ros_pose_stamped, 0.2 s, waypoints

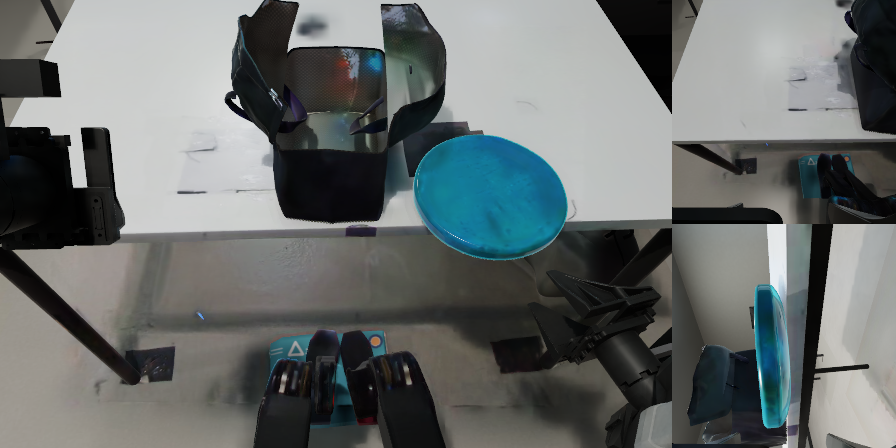R 340 -303 20, 97 24 -10, -11 2 -99, 74. L 345 245 217, 74 -1 -67, -2 -100 -1, 74. Camera 47 5 611, 58 -4 -81, -5 -100 1
right_pose: {position: {x: 0.3403, y: -0.3030, z: 0.0198}, orientation: {x: -0.573, y: 0.472, z: -0.399, w: 0.538}}
right_gripper: {position: 0.0740}
left_pose: {position: {x: 0.3451, y: 0.2445, z: 0.2169}, orientation: {x: -0.914, y: 0.011, z: -0.405, w: 0.001}}
left_gripper: {position: 0.0738}

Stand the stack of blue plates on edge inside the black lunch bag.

right_pose: {position: {x: 0.3678, y: -0.2975, z: 0.0279}, orientation: {x: -0.572, y: 0.458, z: -0.415, w: 0.539}}
left_pose: {position: {x: 0.3451, y: 0.2445, z: 0.2167}, orientation: {x: -0.915, y: 0.011, z: -0.404, w: 0.001}}
